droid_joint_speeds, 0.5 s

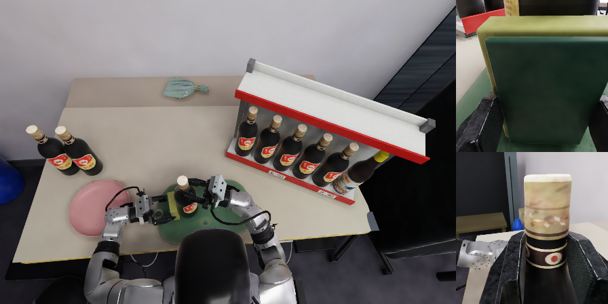R joints -36 -15 15 -23 35 33 35, 267 73 211, 23 96 18, 97 -23 0, 28. L joints -20 47 -16 23 -41 -17 -76, 258 116 53, 21 -97 -14, -98 -21 1, 56. Camera 12 15 855, 49 -10 -87, -5 -100 8

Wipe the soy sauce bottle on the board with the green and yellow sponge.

[-0.01, 0.01, -0.01, -0.01, -0.01, 0.00, -0.01, 1.00, 0.06, 0.25, 0.12, 0.06, -0.12, 0.02, -0.22, 0.81]
